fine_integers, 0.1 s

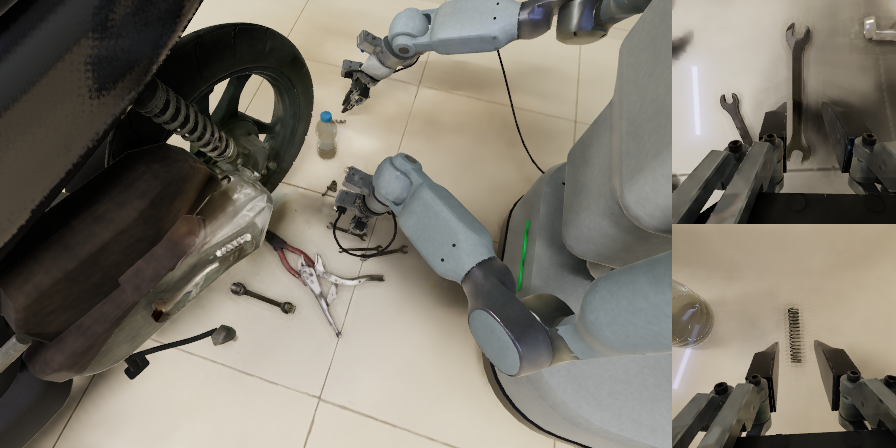R 539 -400 71, 48 14 -87, 26 -96 0, 28. L 406 -48 27, 30 -3 -95, -4 -100 2, 26. Camera 297 408 956, 14 -43 -89, -95 -31 0
53934,-40033,7118,-29394,-3915,-7876,2797,40636,-4780,2657,30822,-526,4710,2623

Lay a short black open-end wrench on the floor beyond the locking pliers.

53935,-40006,7114,-29405,-3905,-7879,2892,40988,-4339,1468,30936,-716,4838,2542
